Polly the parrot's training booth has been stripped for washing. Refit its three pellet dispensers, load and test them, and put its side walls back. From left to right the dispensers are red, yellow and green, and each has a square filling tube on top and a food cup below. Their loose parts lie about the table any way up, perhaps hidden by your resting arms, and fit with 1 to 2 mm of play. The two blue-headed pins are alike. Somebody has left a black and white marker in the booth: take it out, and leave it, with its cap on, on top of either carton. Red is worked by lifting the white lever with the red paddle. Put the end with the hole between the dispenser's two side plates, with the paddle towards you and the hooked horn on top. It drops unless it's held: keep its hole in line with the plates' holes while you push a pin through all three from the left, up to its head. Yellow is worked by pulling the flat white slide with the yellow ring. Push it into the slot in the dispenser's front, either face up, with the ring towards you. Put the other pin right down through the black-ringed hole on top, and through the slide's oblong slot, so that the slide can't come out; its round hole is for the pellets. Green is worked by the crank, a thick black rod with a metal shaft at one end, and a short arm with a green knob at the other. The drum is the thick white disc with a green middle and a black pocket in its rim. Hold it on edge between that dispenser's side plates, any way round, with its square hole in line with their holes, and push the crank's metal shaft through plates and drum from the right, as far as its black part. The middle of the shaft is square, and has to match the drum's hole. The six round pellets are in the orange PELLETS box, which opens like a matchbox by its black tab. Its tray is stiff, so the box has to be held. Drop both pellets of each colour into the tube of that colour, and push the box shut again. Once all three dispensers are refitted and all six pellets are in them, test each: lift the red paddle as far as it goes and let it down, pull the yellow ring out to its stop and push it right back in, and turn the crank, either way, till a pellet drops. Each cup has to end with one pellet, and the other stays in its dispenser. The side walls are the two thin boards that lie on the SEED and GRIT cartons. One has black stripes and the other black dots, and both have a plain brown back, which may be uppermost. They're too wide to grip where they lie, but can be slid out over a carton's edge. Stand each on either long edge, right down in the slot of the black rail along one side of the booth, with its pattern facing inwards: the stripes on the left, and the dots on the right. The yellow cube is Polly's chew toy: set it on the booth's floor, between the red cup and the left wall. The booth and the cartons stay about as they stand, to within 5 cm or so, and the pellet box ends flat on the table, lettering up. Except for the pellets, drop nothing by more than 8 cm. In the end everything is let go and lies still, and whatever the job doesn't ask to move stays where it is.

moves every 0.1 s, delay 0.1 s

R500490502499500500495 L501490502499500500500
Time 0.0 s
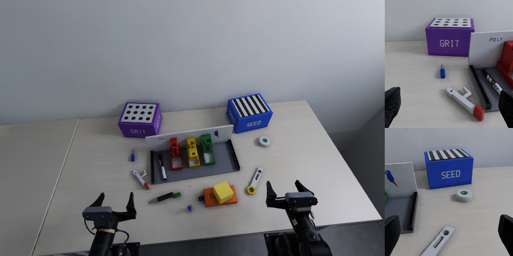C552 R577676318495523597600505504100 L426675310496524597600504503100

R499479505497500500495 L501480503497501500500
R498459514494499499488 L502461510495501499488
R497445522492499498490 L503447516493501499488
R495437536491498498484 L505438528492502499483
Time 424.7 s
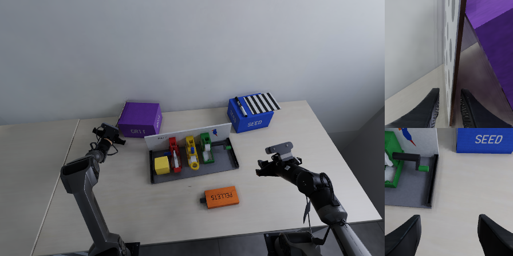C552 R567671338479571568596503526058 L390706413497533594584552485023

L500504508
L500503506
L500503506
L499503506
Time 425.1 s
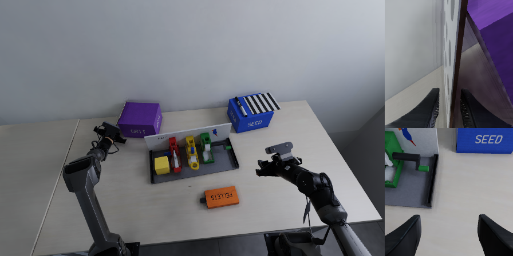C552 R567671338479571568596503526058 L390707415497533594584552485023

L499503505
L500502503
hold
hold
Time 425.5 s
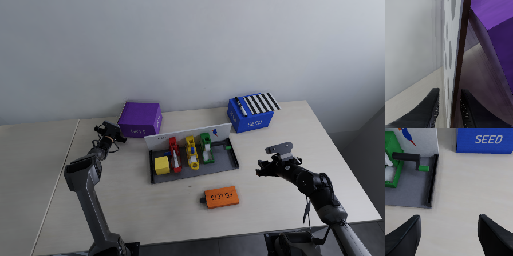C552 R567671338479571568596503526058 L390707416497533594584552484023

hold
hold
hold
hold
hold
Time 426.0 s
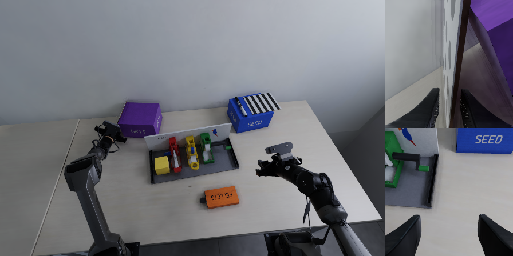C552 R567671338479571568596503526058 L390707416497533594584551485023

L500500500500500500476
L500500500500500500476
L499500500500500500490
L504505498
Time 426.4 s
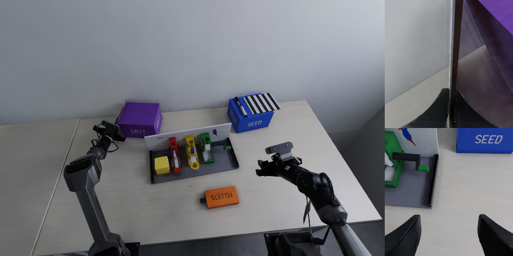C552 R567671338479571568596503526058 L388706417496532595585551486004

L503504498
L503504498
L503499497
L503494497
L503488494
L502482491
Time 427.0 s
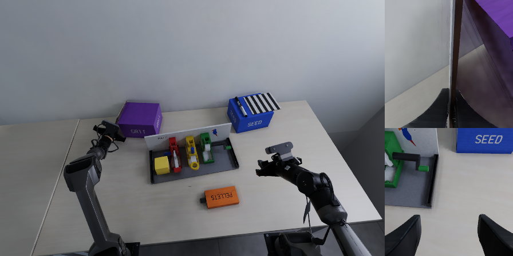C552 R567671338479571568596503526058 L389706416496534594585551485004

L501475488
L500469486
L498471487
L496476489
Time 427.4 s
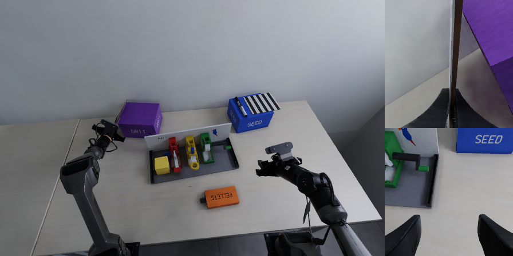C552 R567671338479571568596503526058 L391699413498535594584551483004

L495484493
L494490495
L494492497
L495493497
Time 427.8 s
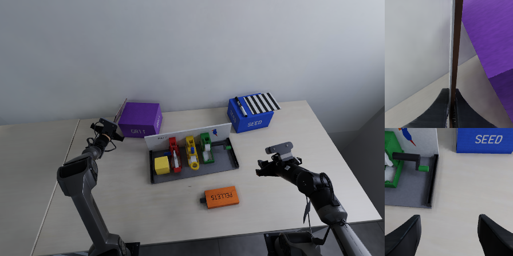C552 R567671338479571568596503526058 L391697412498535594584551483004

L495492498
L495492498
L495492498
L495491498
L495491498
L495491498
L495492498
L495492498
L495493499
L496494499
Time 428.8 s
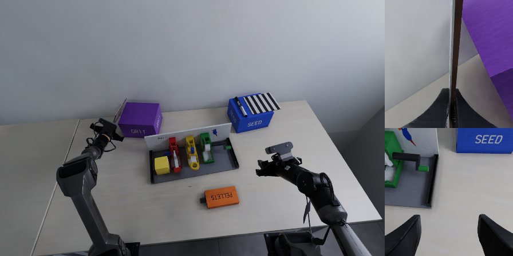C552 R567671338479571568596503526058 L391697411498534594584551483004

L496494499
L497495499
L497494499
L497495499
L497495499
L497494499
L497494499
L497495499
L497495499
L500484501503501501497
L503474502505501502497
L509454504509503503497
L513439505513503505497
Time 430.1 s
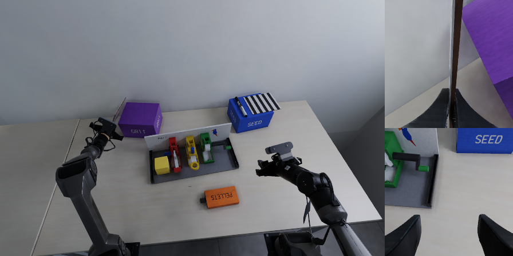C552 R567671338479571568596503526058 L391691412498532595583553484004

L520426505516505506497
L527418504518506507497
L529414500519506506497
L529412497520506506497
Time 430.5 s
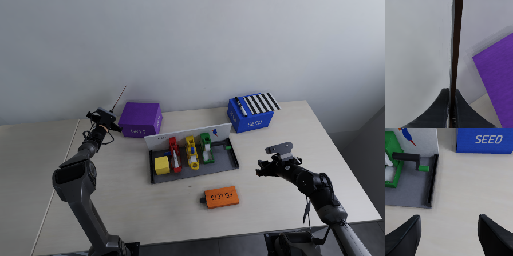C552 R567671338479571568596503526058 L398669413501517599578562488004

L532413491520506506497
L536416487520507506497
L547427480518509507497
L557439475516511507497
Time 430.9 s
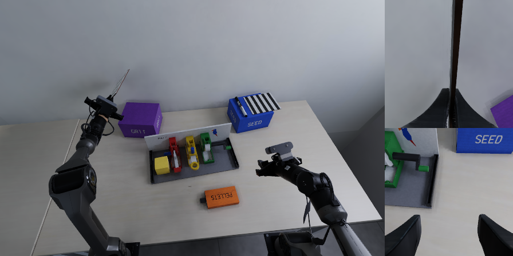C552 R567671338479571568596503526058 L410643410509498600572569495004

L566457470513513506497
L571470468511513506497
L571478463510514505497
L570481459509514505497
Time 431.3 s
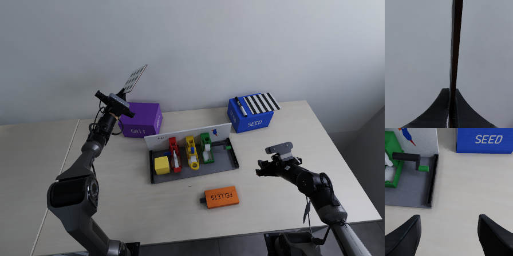C552 R567671338479571568596503526058 L433633400524489596565576492004

L566482453510513505497
L563483449511513505497
R493497500497502504500 L559484444512513504497
R487495501495503509500 L556485441512513504497
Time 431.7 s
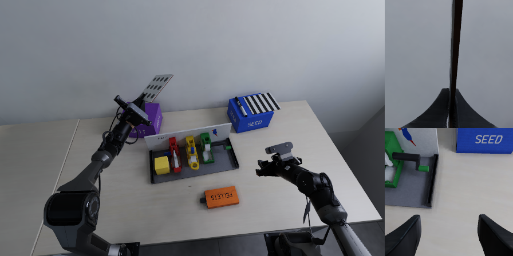C552 R566671338479570568597504525058 L457630385541484590558581489004

R474490501490506519493 L551489437512513503497
R464489501486507525493 L547492434512512503497
R455487501482508532490 L541509437508511504497
R450485501481509536493 L537525441504511505497
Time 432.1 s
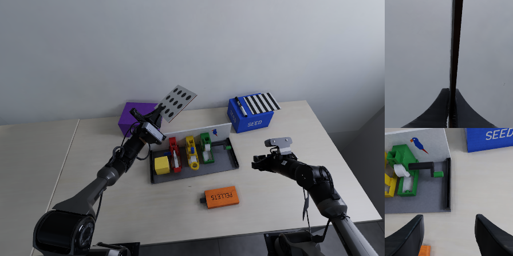C552 R557666339468572562594529515049 L475629364555478580551585488004

R448484500480509537491 L529546455496509506497
R447484500480509537494 L522560467491507507497
R447483500480509537491 L515564475489505508497
R447482500480509537494 L510564478488504508497
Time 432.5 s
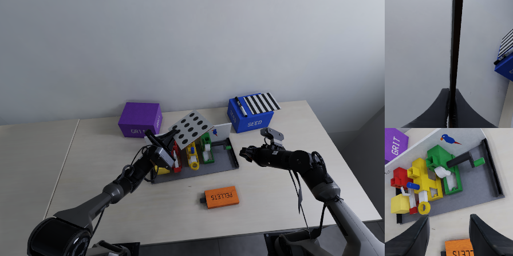C552 R540662340446567551575565493037 L484648350565491575541588476004

R449482500480509536492 L506555480489503507497
R451482500481509535494 L504544482491502505497
R459484501485507529494 L502529487495501503497
R467486502488506524500 L501518491497501502497
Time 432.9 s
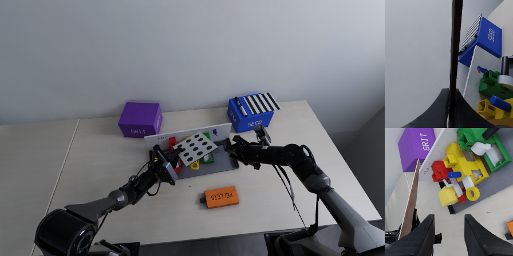C552 R525656340428554544545584470028 L487664344568505573533587463004

R477491501492504516500 L500508496
R484495500494502510500 L500503499
R491498499497501505500
R495500498498500503500
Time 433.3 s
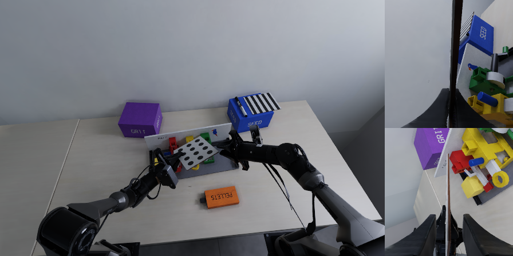C552 R519653340423547544531587462027 L487666343568507573532587462004

R496501498
R497502497
R497502497
R497503497
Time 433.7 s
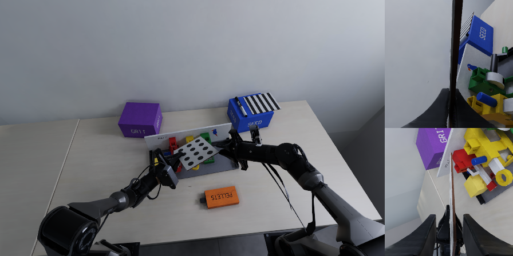C552 R519653341423546544530587461027 L487667343568507573532587462004

R497503497
R497503497
R497503497
R497503497
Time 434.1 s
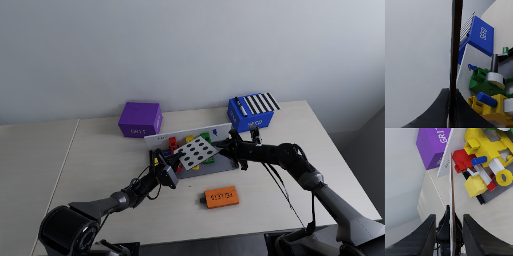C552 R519653341423546544530587461027 L487666343568506573533587462004

R498503497
R499503498
R499502498
R500502498
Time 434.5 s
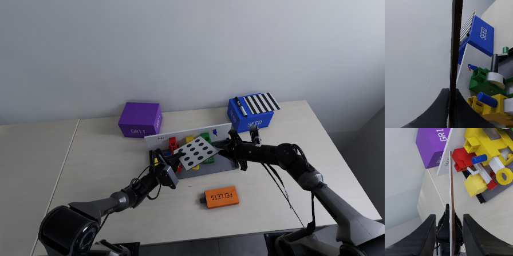C552 R518653340423546544530587461027 L487666343568506573533587462004

R500502498
R500502498
R500502498
R500501499
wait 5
R493506503
R488510506
R489509506
R490508507501502501500
R490508508
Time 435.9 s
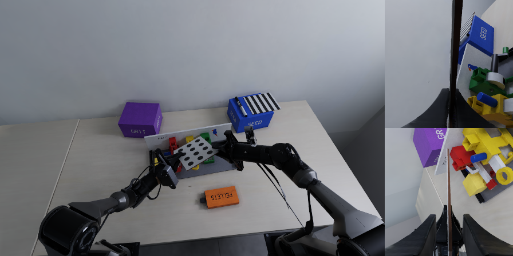C552 R515656342422546543530587461027 L487666343568506573533587462004

R492506507
R493506506
R494505505
R493504505
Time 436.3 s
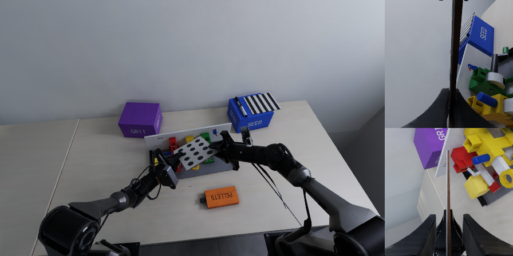C552 R512658343422545544529587461027 L487666343568506573533587462004

R493504505
R493503505
R495500504
R496499504
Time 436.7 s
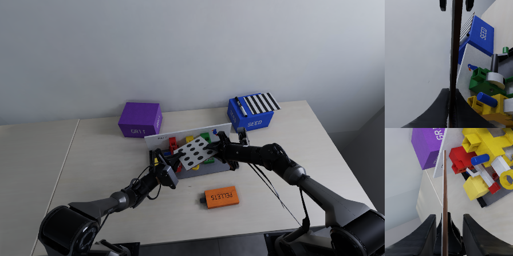C552 R510660344423546543529587460027 L487666343568506573533587462004

R497498504
R497497504
R498496503
R498495503
